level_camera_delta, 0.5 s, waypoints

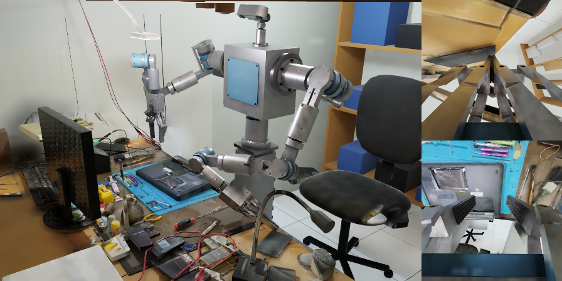R -246 599 1667, 0 100 0, -66 0 75, 65. L 221 745 1164, 77 50 -38, 54 -22 81, 0. Camera 773, 0 34 94, 100 0 0

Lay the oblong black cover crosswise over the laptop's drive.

R500501498500500500501 L502505499500499501500
